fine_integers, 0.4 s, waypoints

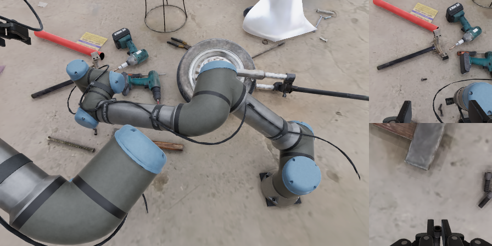R 403 359 70, 0 -1 -100, -18 98 -1, 12. L 380 471 523, 48 0 -88, 0 -100 0, 70. Camera -162 19 952, 47 -2 -88, -8 -100 -2
40336,35890,7018,2767,-31241,105,1221,37983,47056,52306,30411,-8,7735,6952

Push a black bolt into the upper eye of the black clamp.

40674,29803,19649,-726,-31351,-43,0,37994,47077,52331,30412,-11,7738,6992
